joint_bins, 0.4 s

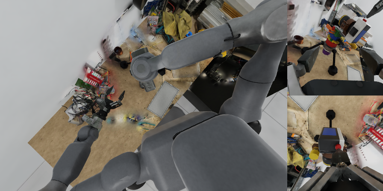R joints -110 -74 97 111 16 1 -67, 388 32 339, 28 0 -96, 1 100 0, 0. L joints 13 2 68 -119 -85 -29 29, 355 171 249, 59 -79 -13, -68 -59 44, 87. Camera 172 95 1094, 11 -5 -99, -39 -92 0

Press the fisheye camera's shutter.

127 128 127 129 127 127 129 0 128 128 128 128 128 128 128 254
